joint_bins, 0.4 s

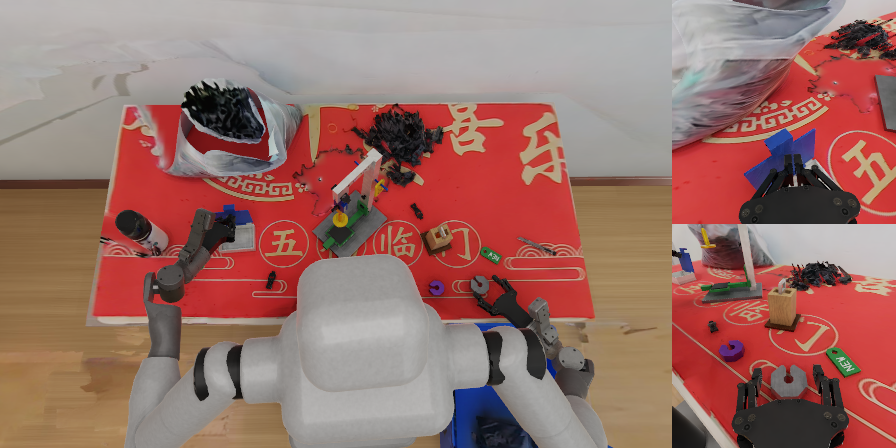R joints -53 32 20 -76 42 -44 60, 182 -373 43, 79 57 -21, 59 -81 1, 65. L joints 33 40 -15 -108 -30 15 -30, 400 311 96, 78 -43 -45, -48 -88 1, 3. Camera 0 44 1200, 32 -1 -95, -5 -100 0

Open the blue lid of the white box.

128 128 128 128 128 128 128 229 124 129 131 130 128 129 128 10
